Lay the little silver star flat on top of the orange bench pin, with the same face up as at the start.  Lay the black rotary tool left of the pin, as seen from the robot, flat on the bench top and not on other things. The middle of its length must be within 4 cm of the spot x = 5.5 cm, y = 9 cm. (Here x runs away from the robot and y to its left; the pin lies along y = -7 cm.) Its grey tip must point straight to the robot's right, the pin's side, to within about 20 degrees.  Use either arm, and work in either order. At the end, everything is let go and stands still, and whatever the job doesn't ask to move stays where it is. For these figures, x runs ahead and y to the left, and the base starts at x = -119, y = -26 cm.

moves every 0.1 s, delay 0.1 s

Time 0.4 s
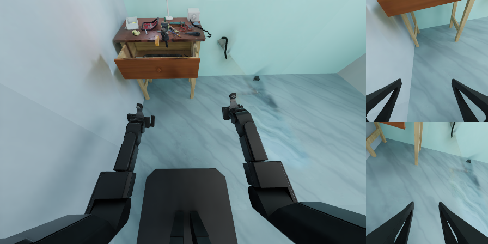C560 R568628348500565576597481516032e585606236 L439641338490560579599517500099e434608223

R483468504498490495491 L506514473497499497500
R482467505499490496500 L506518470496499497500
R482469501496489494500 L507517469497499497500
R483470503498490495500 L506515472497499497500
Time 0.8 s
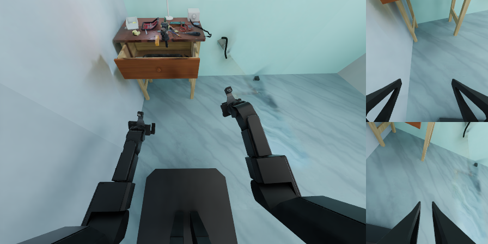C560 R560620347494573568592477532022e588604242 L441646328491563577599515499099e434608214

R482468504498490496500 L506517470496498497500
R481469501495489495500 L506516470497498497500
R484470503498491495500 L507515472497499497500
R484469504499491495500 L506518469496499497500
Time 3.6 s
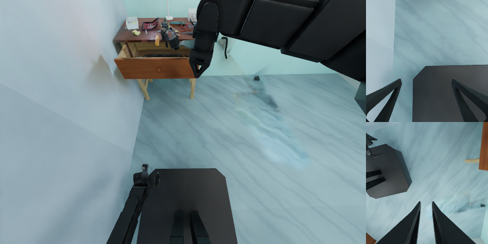C560 R514566339495600504522497598022e591513309 L449685261498584554600503499099e440596175

R493487505501497496500 L505510479496498499500
R494492504499498498500 L506508483497499498500
R494497501498498498500e486479501 L505507486
R494496502499498498500e485473499 L504507486
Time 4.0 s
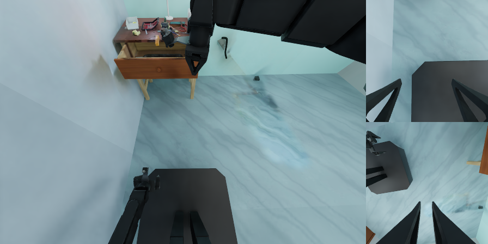C560 R511564338496600499517502599022e586505309 L450687256499585552600502499099e440595174

R497491505501498496500 L504508485497498499500
R494492503499499499500 L505508485497498499500
R496498502e488480498 L506505488
R497499502e490481498 L505504490
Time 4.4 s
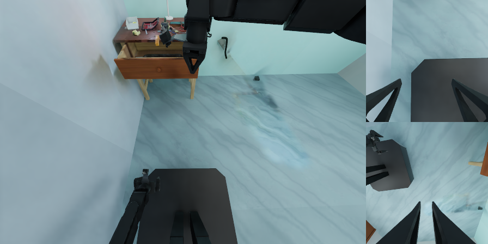C560 R509562338497600497514504599022e582499309 L450689254499586551600502499099e441595173

R502496505503500497500 L504503492
R499498503 L504502493
R498499502 L504502493
R498499502 L504502493
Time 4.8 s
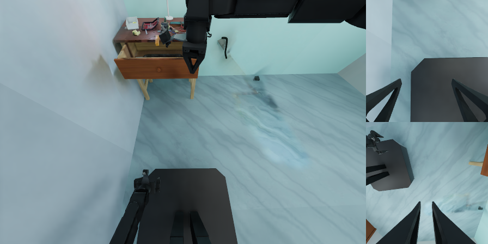C560 R510561339499600499514501599022e581495309 L450689254499586551600502499099e441595173

R498499502 L504502493
R498500502 L504502493
R498500502 L504502495
R498499502 L502502497
R499499501
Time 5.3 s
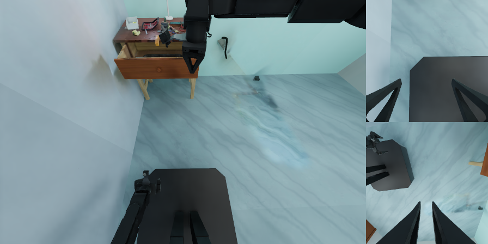C560 R510561339499600499514501599022e580495309 L451690252499586550600501500099e441595173

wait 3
B505500501
B510501503
B515501503
B519501504
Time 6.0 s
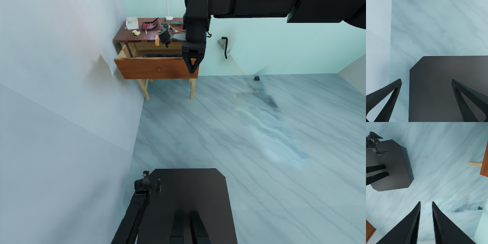C560 R510561339499600499514501599022e580495309 L451690252499587550600501500099e442595173

B520501504
B520501504
B520502504
B520502504
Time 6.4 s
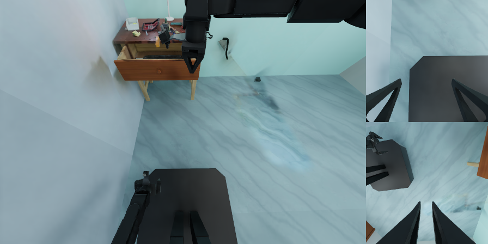C560 R510561339499600499514501599022e580495309 L451690252499587550600501500099e442595173

B520502504
B520502504
B520502504
B520502504
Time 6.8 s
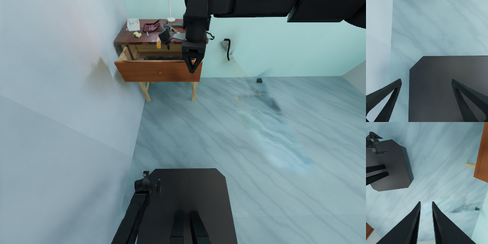C560 R510561339499600499514501599022e580495309 L451690252499587550600501500099e442595172

B520502505
B520502505
B520502504
B521502504
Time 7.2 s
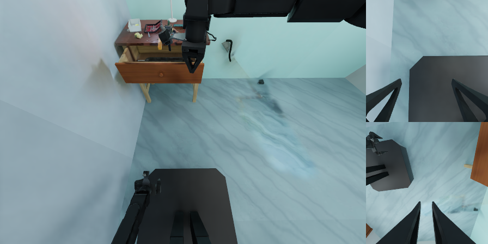C560 R510561339499600499514501599022e580495309 L451690252499587550600501500099e442595173

B521502504
B521502504
B520501505
B520501505
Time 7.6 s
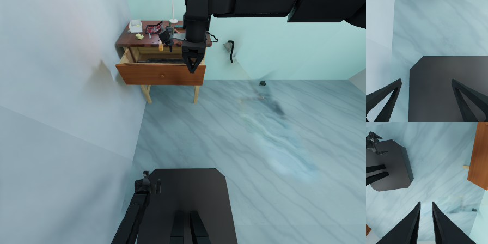C560 R510561339499600499514501599022e580495309 L451690252499587550600501500099e442595172

B520501504
B520502504
B520502504
B520502504
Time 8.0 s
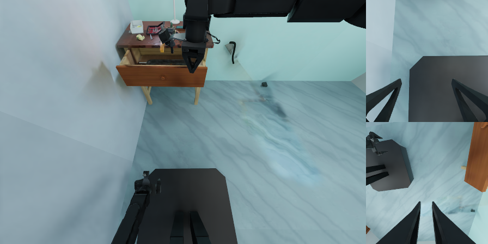C560 R510561339499600499514501599022e580495309 L451690252499587550600501500099e442595173

B520502504
B520502504
B520502504
B520502505
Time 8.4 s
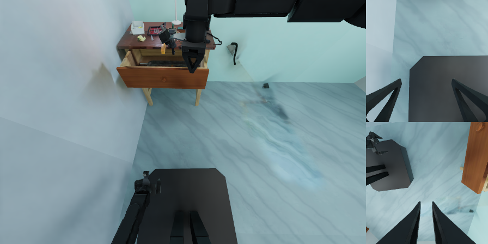C560 R510561339499600499514501599022e580495309 L451690252499587550600501500099e442595172

B520502505
B520502504
B521502504
B521502504
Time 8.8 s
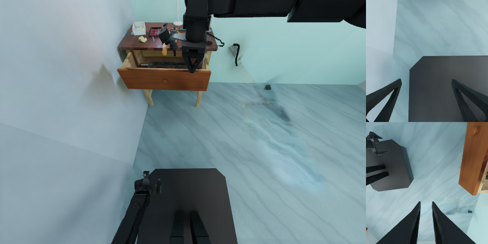C560 R510561339499600499514501599022e580495309 L451690252499587550600501500099e442595173

B521502504
B520502504
B520501504
B520501505
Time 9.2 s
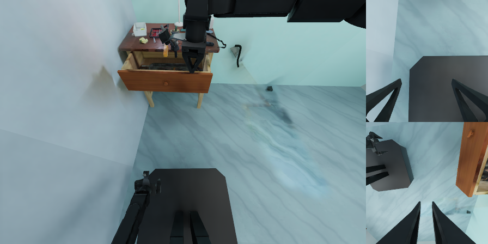C560 R510561339499600499514501599022e580495309 L451690252499587550600501500099e442595173

B520501505
B520502504
B520502504
B520502504
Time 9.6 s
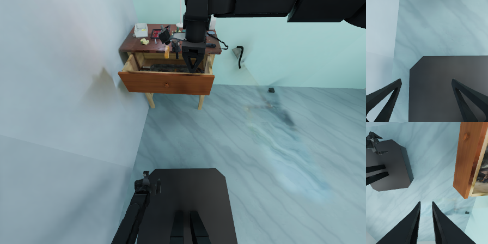C560 R510561339499600499514501599022e580495309 L451690252499587550600501500099e442595172

B520502504
B520502504
B520502505
B521502505
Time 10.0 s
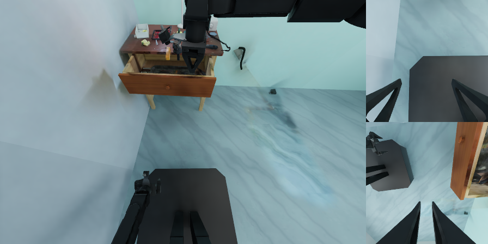C560 R510561339499600499514501599022e580495309 L451690252499587550600501500099e442595173

B521502504
B521502504
B520502504
B520501504
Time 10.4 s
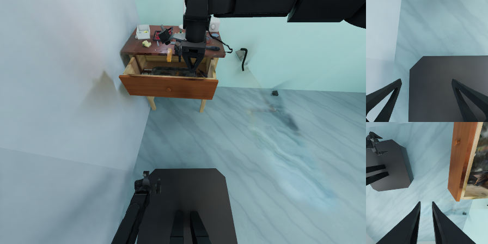C560 R510561339499600499514501599022e580495309 L451690252499587550600501500099e442595172

B520501504
B520501505
B520502505
B520502504
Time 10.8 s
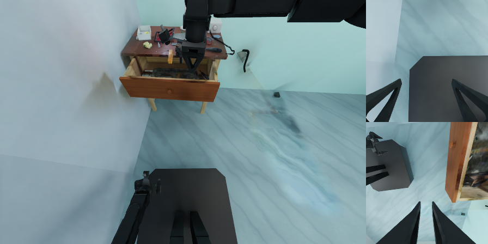C560 R510561339499600499514501599022e580495309 L451690252499587550600501500099e442595173

B520502504
B520502504
B520502504
B520502504
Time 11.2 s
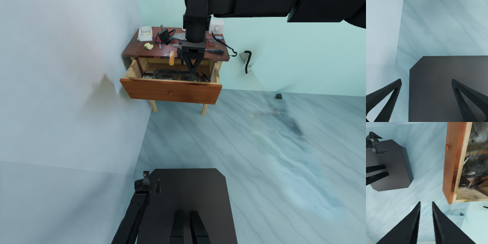C560 R510561339499600499514501599022e580495309 L451690252499587550600501500099e442595173

B521502505
B521502505
B521501504
B520501504
